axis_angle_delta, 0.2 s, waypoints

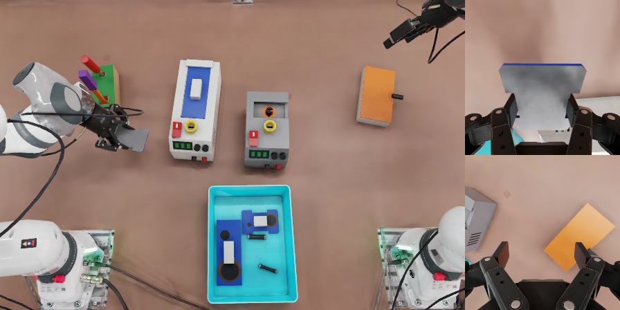R 539 -416 293, 4 33 -94, 44 -85 -28, 81. L 347 365 99, -9 -40 -91, 98 -21 0, 58. Camera -38 27 1054, 32 1 -95, -1 -100 -1

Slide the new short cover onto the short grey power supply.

right position: -1.6 4.5 0.6; rotation: 0.92 -0.34 0.21 7.2; gripper: 8.1
left position: 1.2 -2.2 4.0; rotation: -0.88 -0.15 -0.45 7.5; gripper: 1.8
